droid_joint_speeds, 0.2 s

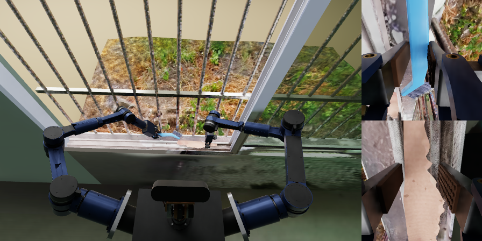R joints -1 63 -81 -85 -73 -19, 462 -176 51, 0 0 -100, -100 5 0, 39. L joints 12 49 -77 74 -41 44, 526 144 47, 21 -42 -88, 98 13 17, 20. Camera -148 7 1216, 56 -1 -83, 2 -100 2

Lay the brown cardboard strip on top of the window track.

[0.00, 0.00, 0.00, 0.00, 0.00, 0.00, 0.53, 0.04, 0.06, 0.05, 0.02, 0.03, 0.01, 0.82]
